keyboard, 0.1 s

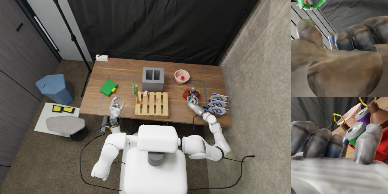R 462 1294 704, 22 -2 97, 97 0 -22, 46, tips -51 -142 220, -55 -209 221, -19 -163 136, 2 -167 131, 22 -172 125. L -187 1079 553, 71 -32 63, -70 -16 70, 41, tips -44 137 216, -46 200 218, -11 152 137, 10 155 132, 31 158 127. Camera 1379, 0 88 48, 100 -1 0

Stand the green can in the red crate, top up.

R> x46 L> z2
